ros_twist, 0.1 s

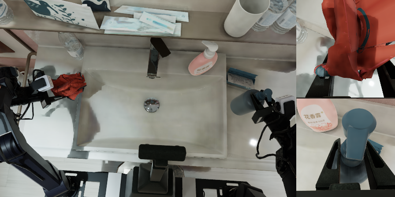R 331 -317 253, 87 32 -38, 34 -94 -4, 29. L 334 353 149, 38 -66 -65, -90 -43 -9, 49. Camera 143 25 979, 21 1 -98, 6 -100 0

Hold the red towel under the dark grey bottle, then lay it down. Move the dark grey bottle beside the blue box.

right_twist: {linear: {x: 0.008, y: -0.073, z: -0.032}, angular: {x: -0.01, y: 0.06, z: -0.22}}
right_gripper: {position: 0.000}
left_twist: {linear: {x: 0.006, y: 0.068, z: -0.005}, angular: {x: 0.06, y: 0.09, z: 0.07}}
left_gripper: {position: 0.012}
